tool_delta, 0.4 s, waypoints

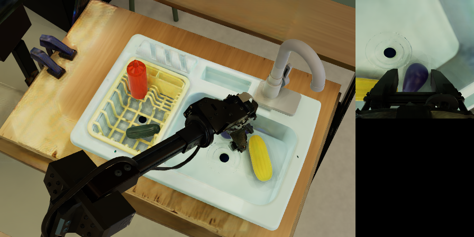R 92 765 367, 6 96 26, -48 -20 86, 47. Camera 830, 0 89 45, 100 0 0

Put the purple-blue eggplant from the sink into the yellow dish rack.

R500499517500501501456
